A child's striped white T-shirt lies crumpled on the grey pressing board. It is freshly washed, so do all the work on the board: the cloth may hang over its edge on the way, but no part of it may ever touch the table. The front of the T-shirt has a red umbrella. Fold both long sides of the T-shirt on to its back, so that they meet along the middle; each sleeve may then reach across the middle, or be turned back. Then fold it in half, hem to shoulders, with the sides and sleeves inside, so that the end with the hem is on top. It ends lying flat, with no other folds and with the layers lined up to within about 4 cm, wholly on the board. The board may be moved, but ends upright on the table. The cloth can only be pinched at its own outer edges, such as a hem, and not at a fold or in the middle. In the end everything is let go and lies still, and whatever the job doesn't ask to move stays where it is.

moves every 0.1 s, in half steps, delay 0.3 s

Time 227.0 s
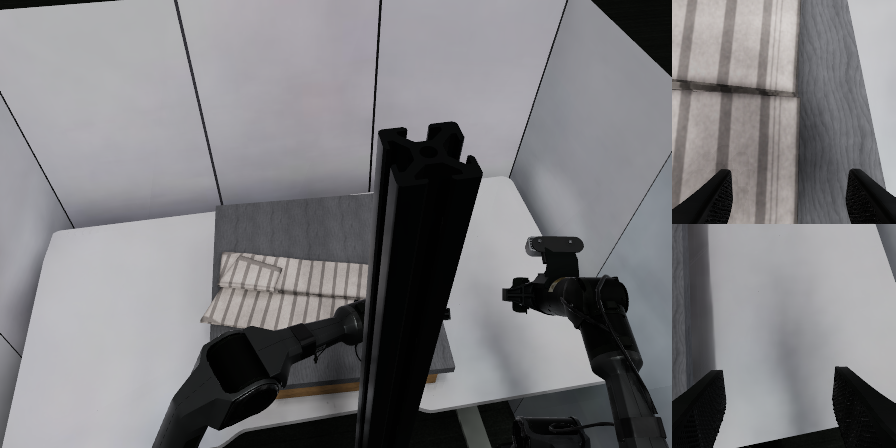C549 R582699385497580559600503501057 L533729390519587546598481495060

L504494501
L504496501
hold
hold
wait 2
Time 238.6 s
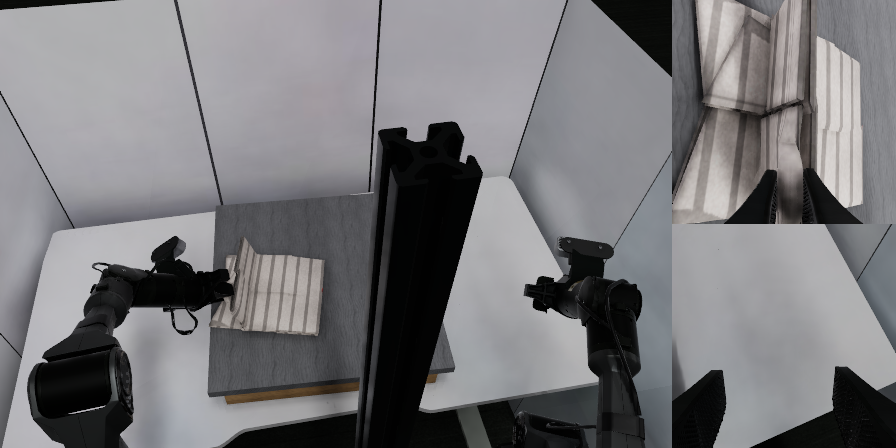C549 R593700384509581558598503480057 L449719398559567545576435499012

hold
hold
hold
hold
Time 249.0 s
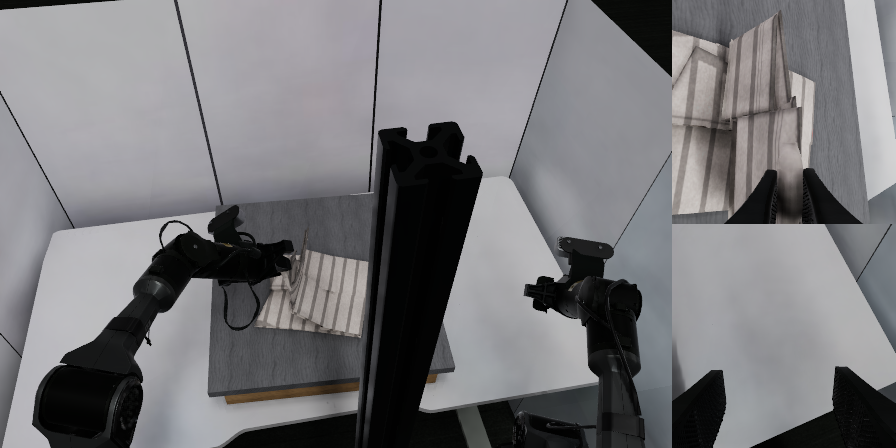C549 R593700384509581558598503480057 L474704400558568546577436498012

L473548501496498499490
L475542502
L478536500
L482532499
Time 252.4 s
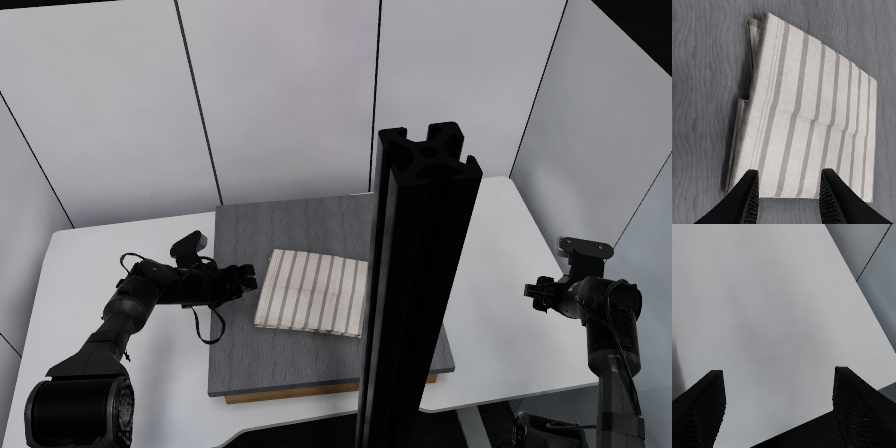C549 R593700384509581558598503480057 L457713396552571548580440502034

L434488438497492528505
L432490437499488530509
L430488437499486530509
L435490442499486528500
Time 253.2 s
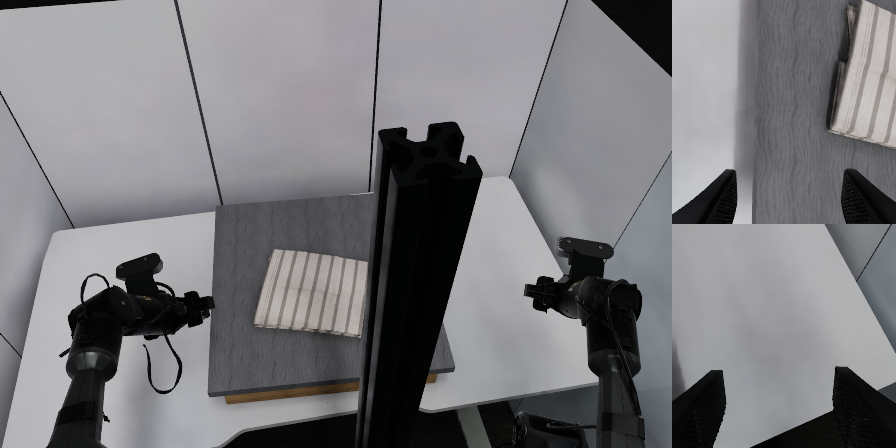C549 R593700384509581558598503480057 L435707376521583552594469511057

L439490442497480526500
L442490447500480524500
L460492462499486518500
L467492468499488516500
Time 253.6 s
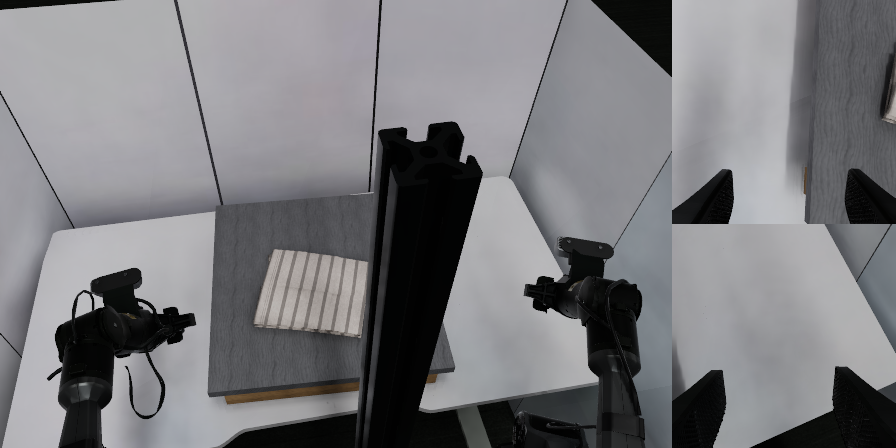C549 R593700384509581558598503480057 L425706367503585553597484520059

L469492470500488514500
L471492470500488512500
L472494473500490512500
L478494476500492510500
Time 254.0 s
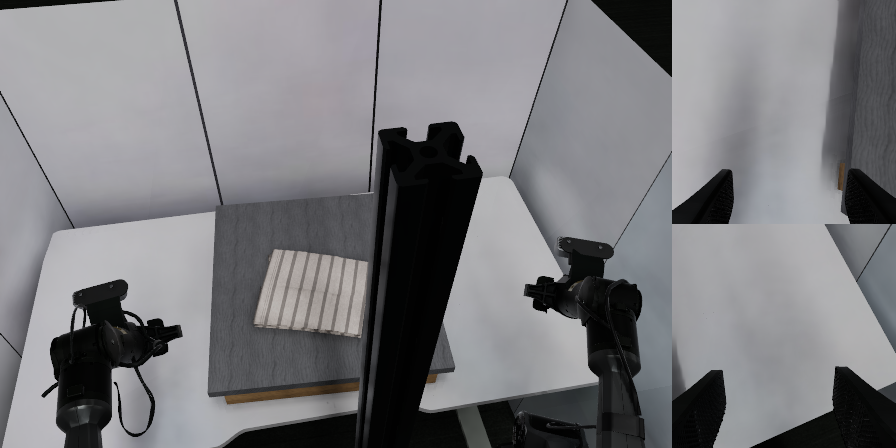C549 R593700384509581558598503480057 L419705362493585553596492527059

L480494478501492508500
L481494480501492508500
L481494480501492508500
L481494480501492508500
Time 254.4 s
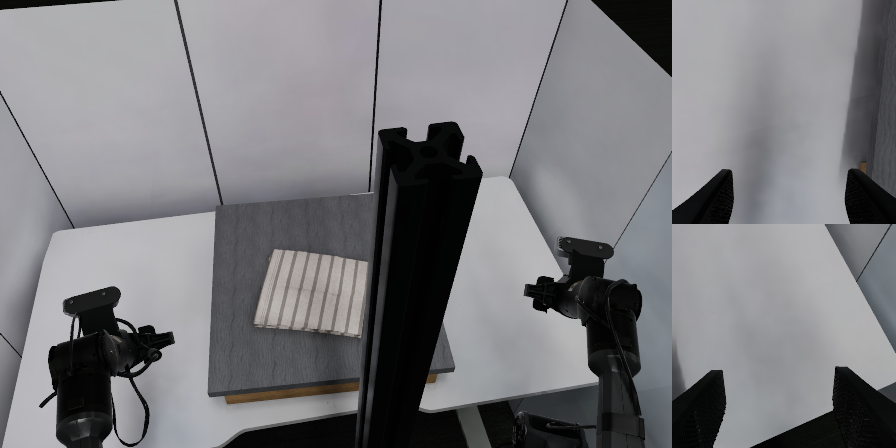C549 R593700384509581558598503480057 L416704359487584552595496530059

L484496485499494508500
L490496490499496506500
L493496493
L495496493
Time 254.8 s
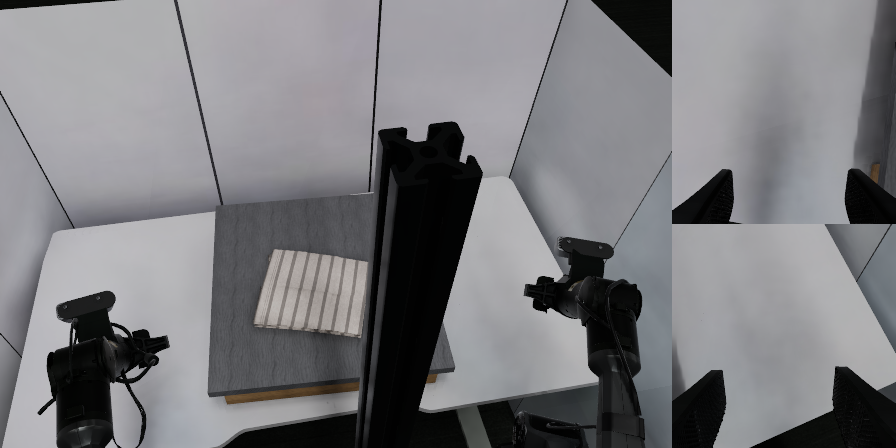C549 R593700384509581558598503480057 L414704357483584552594499533059

L497496493
L497496493
L499496496
hold
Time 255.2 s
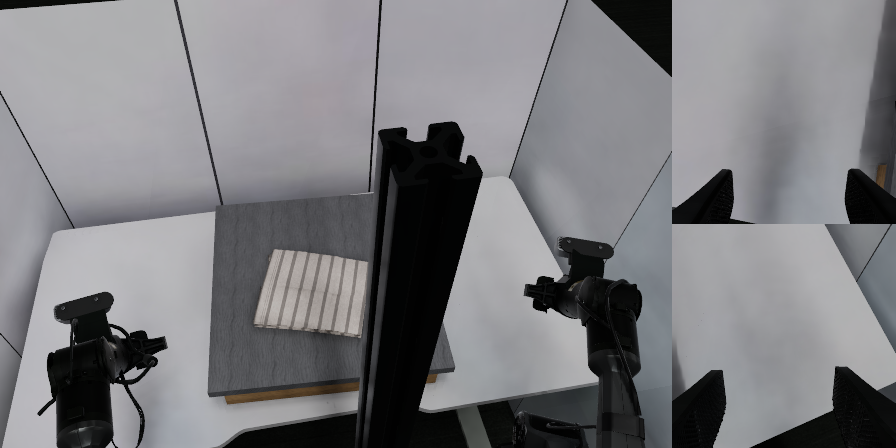C549 R593700384509581558598503480057 L413704357482584551594500534059

hold
hold
hold
hold
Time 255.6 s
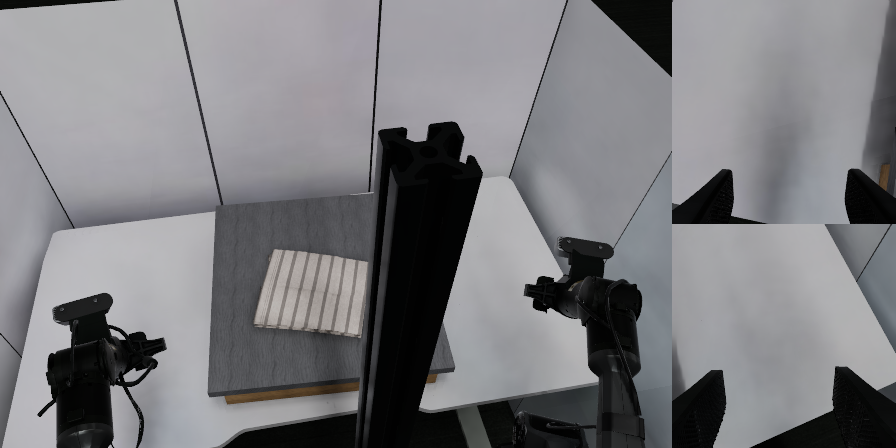C549 R593700384509581558598503480057 L413703356480584551594501535059

hold
hold
hold
hold
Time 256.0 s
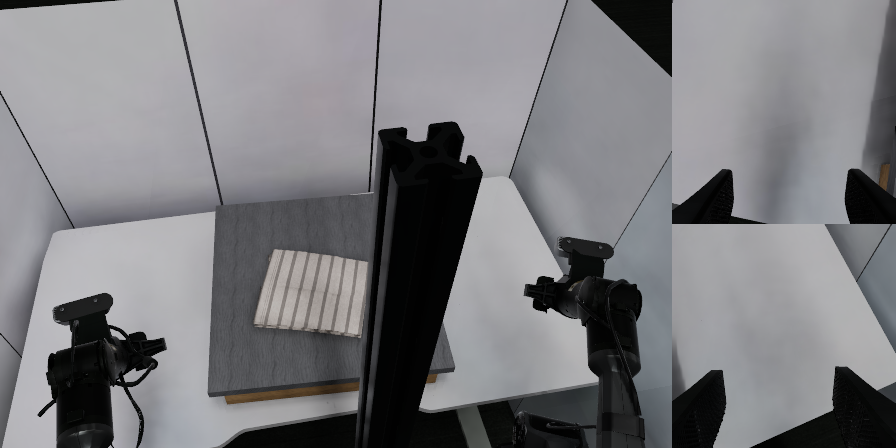C549 R593700384509581558598503480057 L413703356480584551594501535059

hold
hold
hold
hold
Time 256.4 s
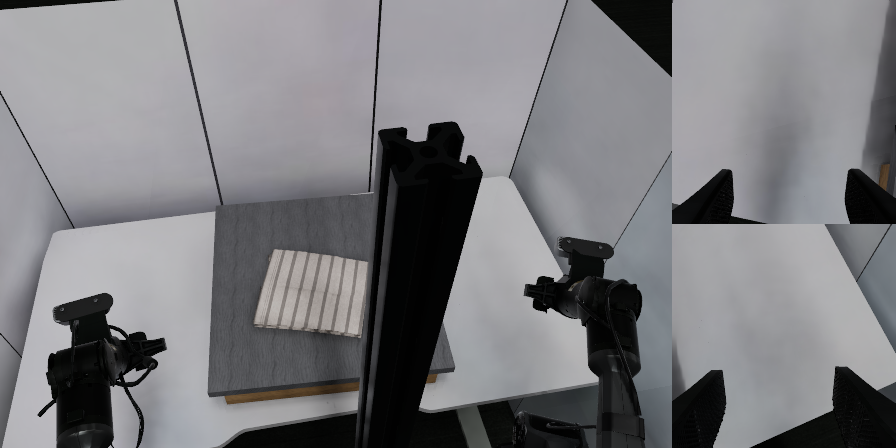C549 R593700384509581558598503480057 L413703356480584551594501535059

hold
hold
hold
hold
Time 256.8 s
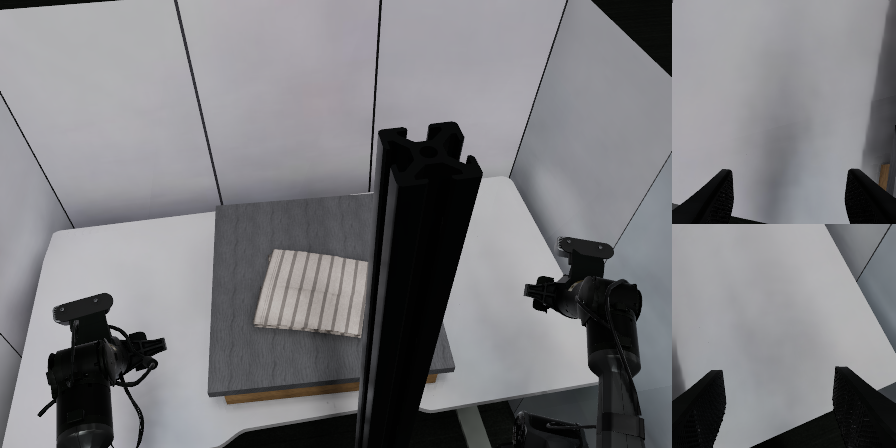C549 R593700384509581558598503480057 L413703356480584551594501535059

done
